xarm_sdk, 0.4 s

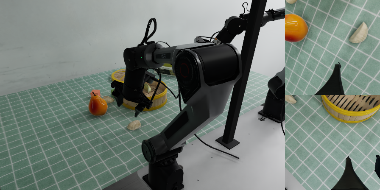R 229 -73 164, 34 34 -88, 69 -72 -1, 37. L 215 270 121, 38 -6 -92, -84 -43 -32, 63. Camera -335 594 511, 72 -50 -47, -57 -82 0
right.set_servo_cartesian([229.2, -72.5, 163.7, -179.4, -28.8, 43.6])
right.set_gripper_position(315)
left.set_servo_cartesian([214.9, 269.6, 121.0, -161.0, -12.5, -67.1])
left.set_gripper_position(537)

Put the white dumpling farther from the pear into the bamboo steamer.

right.set_servo_cartesian([228.8, -74.1, 162.0, -179.4, -28.5, 43.5])
right.set_gripper_position(317)
left.set_servo_cartesian([227.9, 253.4, 104.0, -169.4, -6.2, -83.6])
left.set_gripper_position(432)
